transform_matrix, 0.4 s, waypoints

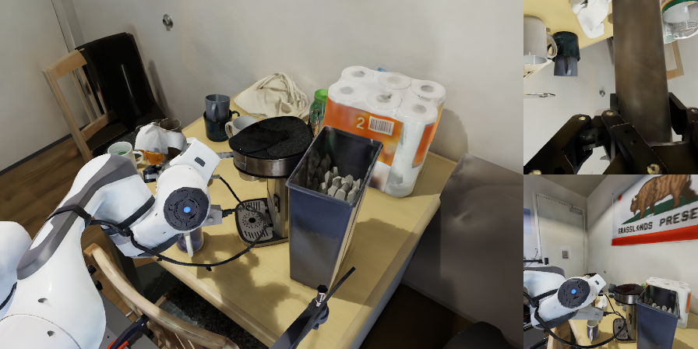R 452 -20 300, 50 72 -48, -80 60 5, 47. Camera 11 -627 936, 58 46 -68, 62 -78 0
matrix: -0.325 -0.800 0.504 0.452 -0.355 0.597 0.719 -0.020 -0.876 0.055 -0.479 0.300; gripper: 0.047

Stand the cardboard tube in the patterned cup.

matrix: -0.280 -0.813 0.510 0.457 -0.363 0.582 0.728 -0.018 -0.889 0.018 -0.458 0.290; gripper: 0.007
